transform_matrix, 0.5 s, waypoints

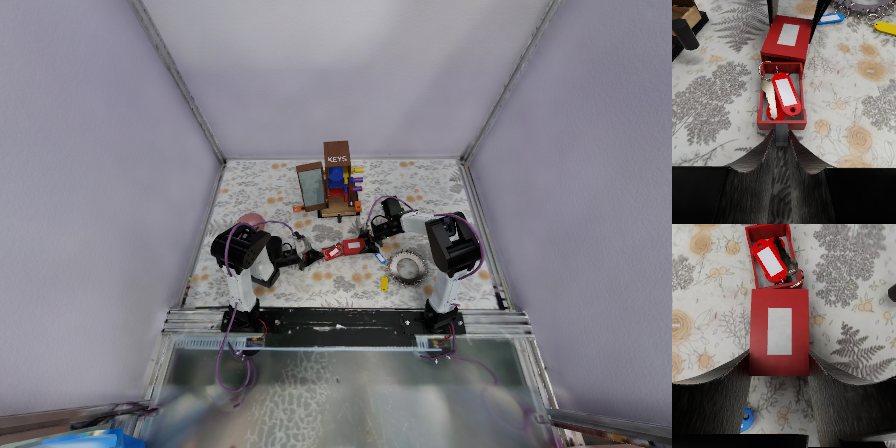R 285 -73 25, -12 85 -52, 99 15 1, 55. L 244 85 20, 32 -92 -20, -94 -33 1, 12. Camera -173 -1 957, 51 2 -86, 1 -100 -2
right matrix: -0.082 0.989 -0.123 0.285 0.513 0.147 0.846 -0.073 0.854 0.006 -0.520 0.025; gripper: 0.055
left matrix: 0.075 -0.944 0.322 0.244 -0.188 -0.331 -0.925 0.085 0.979 0.009 -0.202 0.020; gripper: 0.012

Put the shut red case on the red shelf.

right matrix: -0.079 0.989 -0.122 0.285 0.520 0.145 0.841 -0.074 0.850 0.003 -0.526 0.023; gripper: 0.014
left matrix: 0.106 -0.939 0.327 0.244 -0.274 -0.344 -0.898 0.079 0.956 0.005 -0.294 0.020; gripper: 0.000
